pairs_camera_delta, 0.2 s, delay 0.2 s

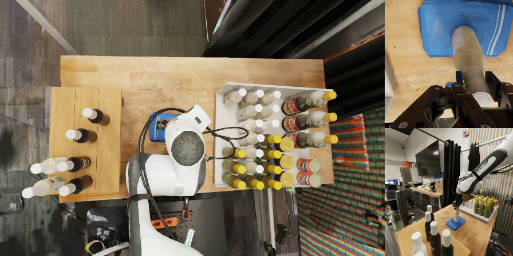R -57 -19 762, -14 -17 98, -99 -6 -15, 29. Camera 912, 14 -9 -99

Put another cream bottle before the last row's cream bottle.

position x=+62 y=+11 z=+14 rotation rx=+0.2 ry=+0.1 rz=+0.0 grip=-29
